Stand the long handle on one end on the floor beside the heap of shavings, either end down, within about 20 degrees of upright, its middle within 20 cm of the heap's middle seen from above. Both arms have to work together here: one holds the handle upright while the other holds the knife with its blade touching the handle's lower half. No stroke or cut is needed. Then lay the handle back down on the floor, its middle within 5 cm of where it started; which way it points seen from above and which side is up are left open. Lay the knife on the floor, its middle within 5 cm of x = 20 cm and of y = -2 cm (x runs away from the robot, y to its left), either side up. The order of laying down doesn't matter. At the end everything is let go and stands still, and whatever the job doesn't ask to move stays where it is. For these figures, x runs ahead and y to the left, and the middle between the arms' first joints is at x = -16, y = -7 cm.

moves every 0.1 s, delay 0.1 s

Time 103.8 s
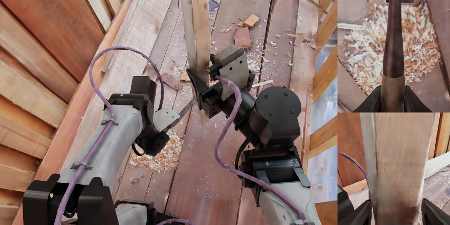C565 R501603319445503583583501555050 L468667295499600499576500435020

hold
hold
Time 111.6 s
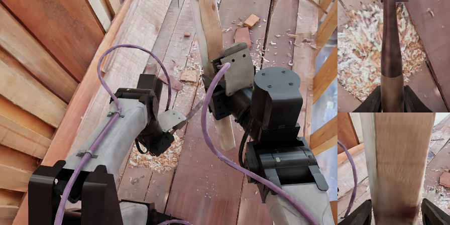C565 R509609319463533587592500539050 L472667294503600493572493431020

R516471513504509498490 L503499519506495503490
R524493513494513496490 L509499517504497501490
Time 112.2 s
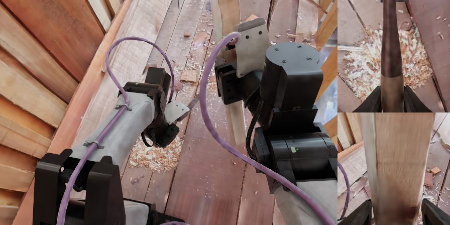C565 R517603322478541589597498526050 L475667301500600498575499434020

R535537508480515496490 L520500512
R535536507481515497490 L521500511
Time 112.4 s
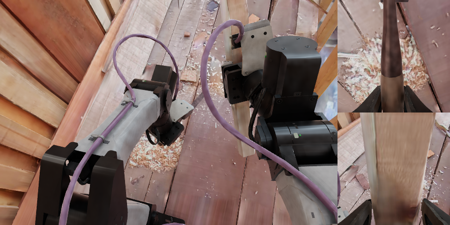C565 R522609323485553584598498518050 L478667302500600498575499434020

R534537507481514498490 L521501510
R525528506486511499490 L515501508
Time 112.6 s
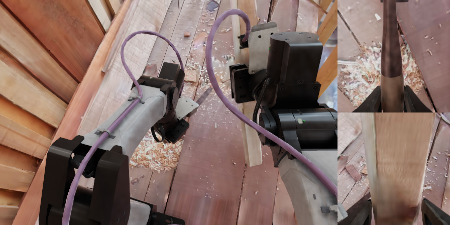C565 R526613323491560580599498513050 L480667303500600499575499434020

R525529506487510500490 L515502508
R525531505487510501490 L515502508
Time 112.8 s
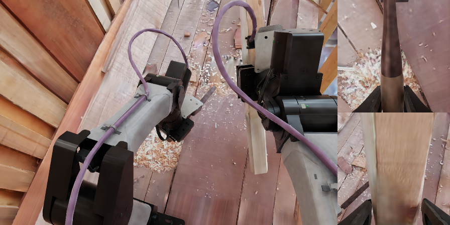C565 R532619323497569572600498507050 L484668304500600499575499434020

R524528507489509501490 L515502507
R526532507487510501490 L515504507
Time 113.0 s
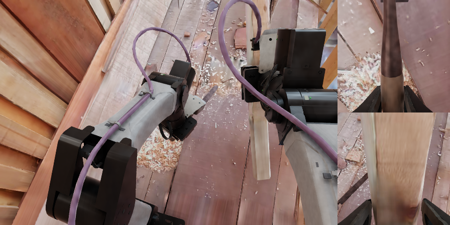C565 R535623323500574567600498502050 L486668305499600499576499434020

R526535505486509501490 L516504507
R524532505487509501490 L515505507
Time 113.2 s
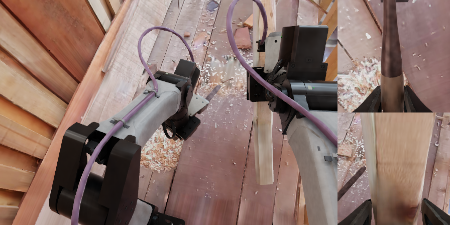C565 R539628323502579561600498498050 L488668305499600498576499435020

R526536503486509502490 L515505507
R526539501485509502490 L514505507
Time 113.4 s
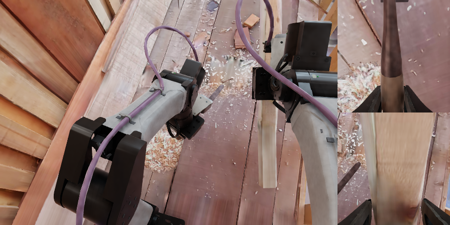C565 R543632323504584555600499494050 L490669306499600498576499435020

R526538502485508502490 L514505506
R527541500484508502490 L513506506
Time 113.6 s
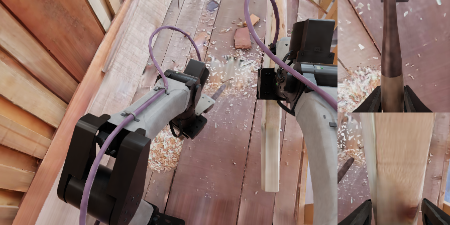C565 R547637323506588548600499490050 L492670306499600498576500435020

R527543499484508503490 L513506505
R526543497484507503490 L512506505
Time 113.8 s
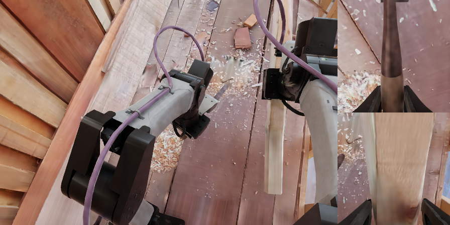C565 R551642323506591541599499486050 L494671307499600498576500435020

R527545495483507503490 L511505505
R526545494482506504490 L510505505
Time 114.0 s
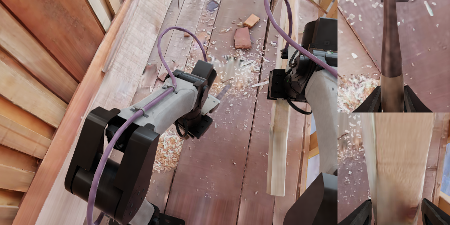C565 R556647323506594534598500482050 L496672307499600498576500435020

R525544493483506504490 L509504504
R517536492486504503490 L507503504
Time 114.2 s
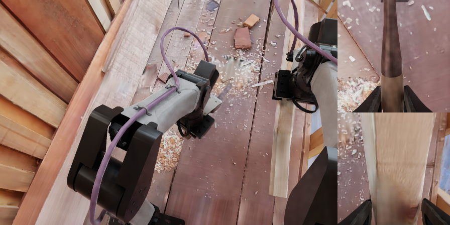C565 R560652324506596527598500478050 L497672307499600498576500435020

R513532490487502503490 L505502504
R510529490488501503490 L504502504
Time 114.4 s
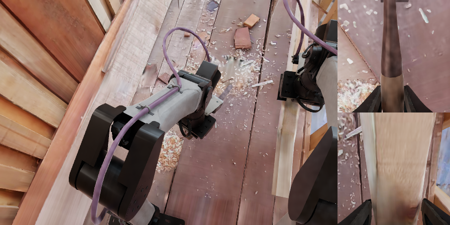C565 R564656323505598521597500475050 L498673307499600499576500435020

R511528492488501503490 L504502503
R511529490488502503490 L504502502
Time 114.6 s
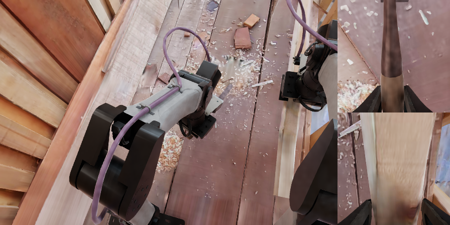C565 R565658324505598519597500474050 L498673307499600499576500435020

R508528489489501503490 L504502502
R505526488489501503490 L503502502
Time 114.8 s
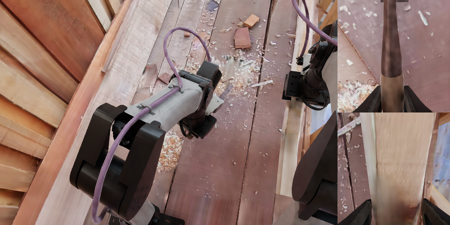C565 R568660324504599516596500473050 L498673307499600499576500435020

R502522488491500502490 L502502502
R502521489491500502490 L502502502
